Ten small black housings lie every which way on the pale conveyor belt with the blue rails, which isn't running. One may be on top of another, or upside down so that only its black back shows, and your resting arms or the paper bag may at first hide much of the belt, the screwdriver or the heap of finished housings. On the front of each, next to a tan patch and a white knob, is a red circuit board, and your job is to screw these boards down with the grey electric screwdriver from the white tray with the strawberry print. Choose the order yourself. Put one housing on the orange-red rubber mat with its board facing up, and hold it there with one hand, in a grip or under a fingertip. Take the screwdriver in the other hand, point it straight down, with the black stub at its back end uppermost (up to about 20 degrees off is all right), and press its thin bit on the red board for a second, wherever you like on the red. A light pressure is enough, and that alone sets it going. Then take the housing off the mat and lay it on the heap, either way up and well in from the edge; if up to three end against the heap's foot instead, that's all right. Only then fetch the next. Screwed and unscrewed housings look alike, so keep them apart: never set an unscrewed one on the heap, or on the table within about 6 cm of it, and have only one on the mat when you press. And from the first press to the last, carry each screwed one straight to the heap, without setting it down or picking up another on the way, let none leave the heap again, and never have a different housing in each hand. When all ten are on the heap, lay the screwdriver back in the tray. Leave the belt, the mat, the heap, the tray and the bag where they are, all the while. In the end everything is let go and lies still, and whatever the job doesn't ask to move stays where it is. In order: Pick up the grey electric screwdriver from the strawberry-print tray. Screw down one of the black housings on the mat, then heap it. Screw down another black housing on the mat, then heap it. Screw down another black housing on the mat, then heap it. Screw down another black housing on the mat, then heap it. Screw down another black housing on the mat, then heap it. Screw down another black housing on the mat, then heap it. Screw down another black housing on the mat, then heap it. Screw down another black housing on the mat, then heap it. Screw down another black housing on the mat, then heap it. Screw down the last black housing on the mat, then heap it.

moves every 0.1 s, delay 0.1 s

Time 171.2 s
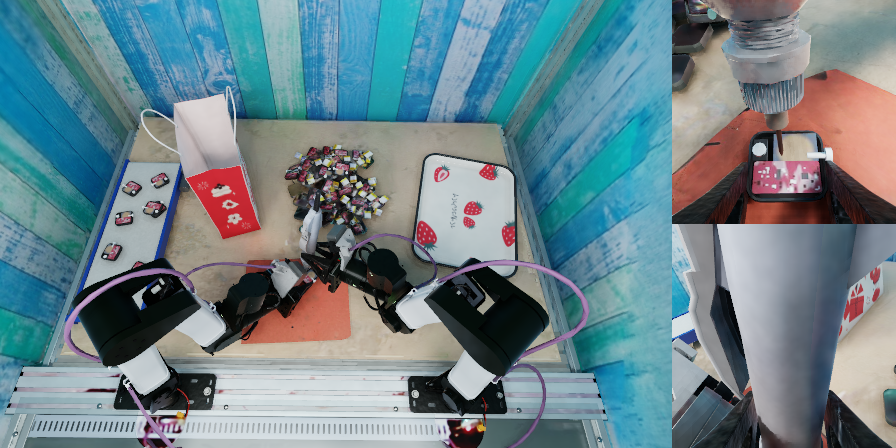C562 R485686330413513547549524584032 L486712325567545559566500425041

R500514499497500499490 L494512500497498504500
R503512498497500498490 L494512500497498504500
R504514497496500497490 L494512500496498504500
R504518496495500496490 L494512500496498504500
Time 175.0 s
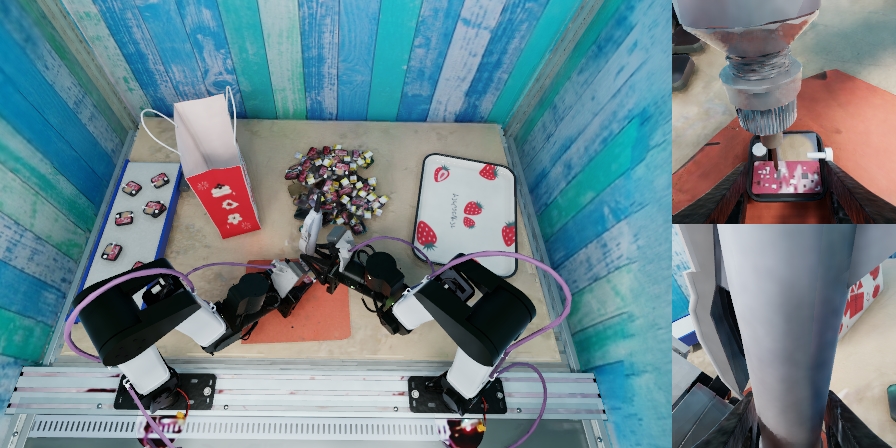C562 R486685331413510549550525583032 L486712325567545559566500425041

R530464491502500501490 L490501491487501513500
R530476483500498499490 L489486496488498512500
R526483478499495497490 L489474503491496509500
R520488477498494497490 L493465512496494504500
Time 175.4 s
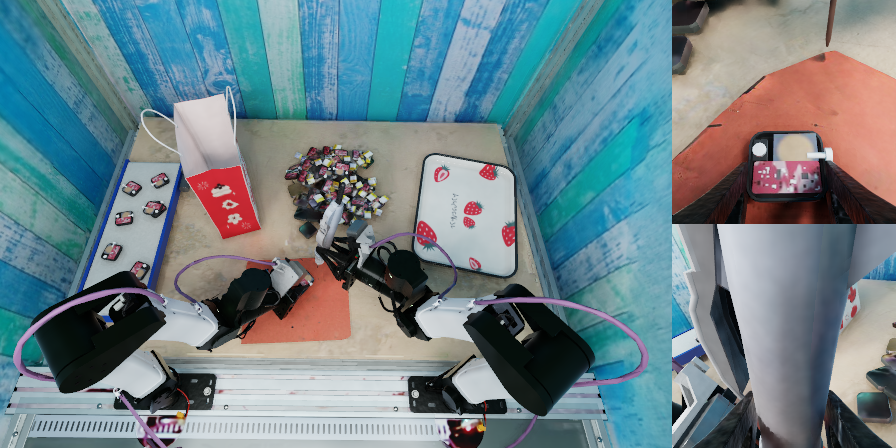C562 R495676330416509553554525580032 L483711322562557554566500424041

R518486478500493498490 L498459525500490501500
R517484479502494499490 L501455535502486498500
R516483481503494499490 L502453541504484497500
R512481484504495500490 L503452547506482496500
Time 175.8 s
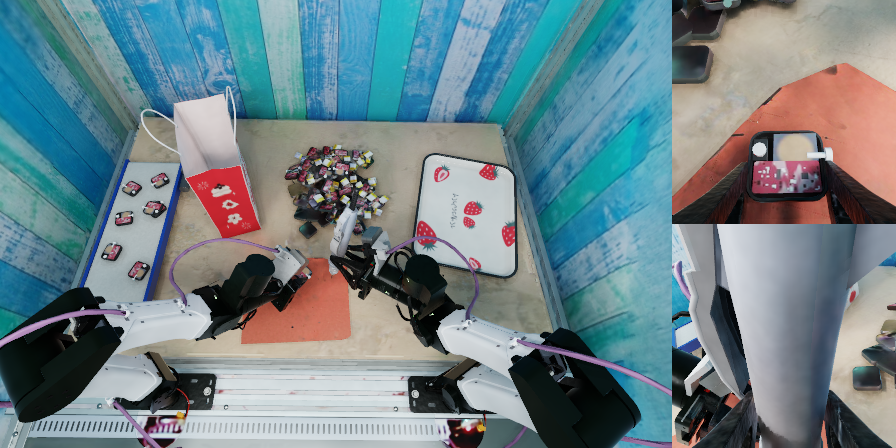C562 R502675324415514552553527580032 L482705326556563554570501428041

R509480487506495501490 L503452550507480495500
R507481489506496501490 L504453552507480495500
R505483491506496502490 L504459554506479496500
R503481493507496502490 L503462555505479497500
